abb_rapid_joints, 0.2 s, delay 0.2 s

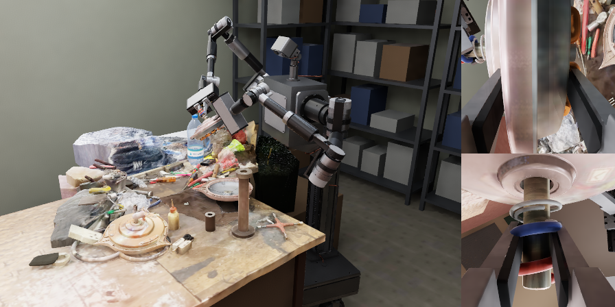R joints 45 87 -39 -104 -59 17 49, 478 83 422, 27 91 -33, -71 42 57, 14. L joints -1 39 -25 -111 -121 58 92, 442 184 404, 12 -85 -51, -41 43 -81, 32. Camera 952 1739 866, -32 -88 -34, -94 34 0
T_ROB_R: MoveAbsJ [44.6,86.9,-39.2,-103.9,-58.6,16.6,48.9], vmax, fine, tool0;
T_ROB_R: g_MoveTo 14.3;
T_ROB_L: MoveAbsJ [-0.5,38.6,-25.1,-111.1,-121.1,57.9,92.1], vmax, fine, tool0;
T_ROB_L: g_MoveTo 31.5;

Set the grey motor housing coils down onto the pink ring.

T_ROB_R: MoveAbsJ [40.5,80.7,-34.4,-101.6,-94.5,8.8,66.0], vmax, fine, tool0;
T_ROB_R: g_MoveTo 0.0;
T_ROB_L: MoveAbsJ [9.0,36.5,-28.2,-113.4,-121.6,47.1,102.5], vmax, fine, tool0;
T_ROB_L: g_MoveTo 0.0;
